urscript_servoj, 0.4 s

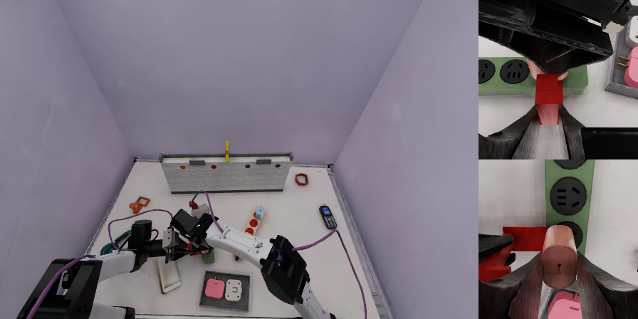R joints 60 126 107 -54 18 43, 260 93 76, 39 9 -91, 24 -97 0, 29. L joints -2 86 22 14 69 47, 248 146 66, 21 -95 -25, -98 -21 0, 16. Camera -46 -24 880, 69 -1 -72, 1 -100 3
servoj([1.0551, 2.2041, 1.8690, -0.9452, 0.3099, 0.7429]) # right
rq_move(170) # right
servoj([-0.0332, 1.5083, 0.3890, 0.2521, 1.2076, 0.8235]) # left
rq_move(209) # left

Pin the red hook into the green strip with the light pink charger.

servoj([1.0483, 2.2300, 1.8946, -0.9589, 0.3074, 0.7389]) # right
rq_move(255) # right
rq_move(255) # left
